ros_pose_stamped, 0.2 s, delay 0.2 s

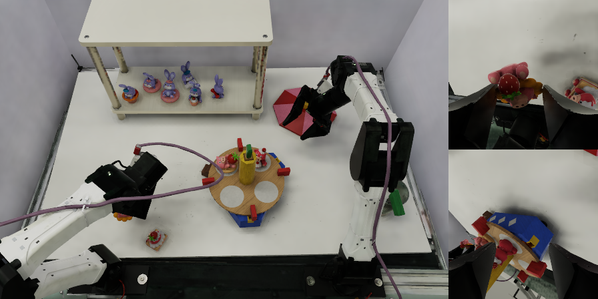R 408 -203 123, 10 56 -83, -33 -77 -55, 65. L 164 264 104, 42 27 -87, -13 -93 -35, 56. Camera -178 -6 942, 53 1 -85, 1 -100 -1
right_pose: {position: {x: 0.4077, y: -0.2029, z: 0.1226}, orientation: {x: -0.939, y: 0.174, z: 0.003, w: 0.295}}
right_gripper: {position: 0.0649}
left_pose: {position: {x: 0.1641, y: 0.2640, z: 0.1044}, orientation: {x: -0.961, y: 0.103, z: -0.201, w: 0.160}}
left_gripper: {position: 0.0557}

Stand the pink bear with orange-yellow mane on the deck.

right_pose: {position: {x: 0.4765, y: -0.2429, z: 0.1180}, orientation: {x: -0.931, y: -0.086, z: -0.206, w: 0.287}}
right_gripper: {position: 0.0596}
left_pose: {position: {x: 0.1776, y: 0.2152, z: 0.1352}, orientation: {x: -0.857, y: 0.388, z: -0.192, w: 0.280}}
left_gripper: {position: 0.0529}
